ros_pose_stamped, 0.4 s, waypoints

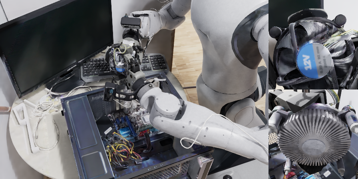R 398 -18 336, 50 87 1, 87 -50 0, 117. L 405 -19 334, 28 -95 13, -14 9 99, 95. Camera 587 683 911, -22 -68 -70, -95 32 -1
right_pose: {position: {x: 0.3978, y: -0.0179, z: 0.3362}, orientation: {x: -0.610, y: -0.351, z: -0.615, w: 0.356}}
right_gripper: {position: 0.1169}
left_pose: {position: {x: 0.4047, y: -0.0188, z: 0.3341}, orientation: {x: 0.658, y: 0.057, z: 0.146, w: 0.736}}
left_gripper: {position: 0.0951}

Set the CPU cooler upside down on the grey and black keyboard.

right_pose: {position: {x: 0.4030, y: -0.0063, z: 0.3362}, orientation: {x: -0.610, y: -0.352, z: -0.614, w: 0.357}}
right_gripper: {position: 0.1165}
left_pose: {position: {x: 0.4047, y: -0.0188, z: 0.3339}, orientation: {x: 0.658, y: 0.057, z: 0.146, w: 0.736}}
left_gripper: {position: 0.0539}
